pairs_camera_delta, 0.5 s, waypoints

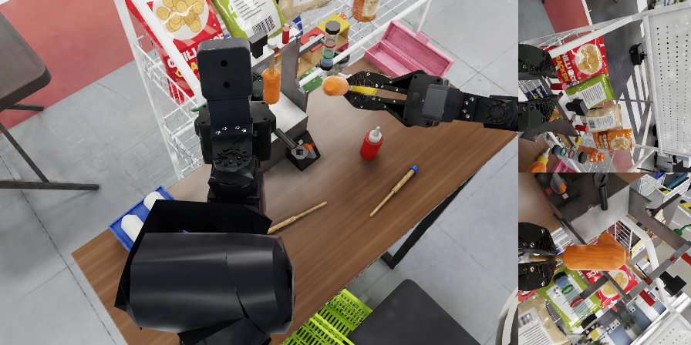R 155 -151 777, -79 -26 55, 15 -96 -24, 8. L -35 -133 610, -6 -62 78, 100 -6 2, 24. Camera 774, -1 -49 -87

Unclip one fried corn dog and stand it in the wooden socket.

R: position x=+43 y=-90 z=+70 rotation rx=-31.7 ry=-3.9 rz=+16.3 grip=-8 | L: position x=+0 y=+0 z=+0 rotation rx=+0.0 ry=+0.0 rz=+0.0 grip=+1
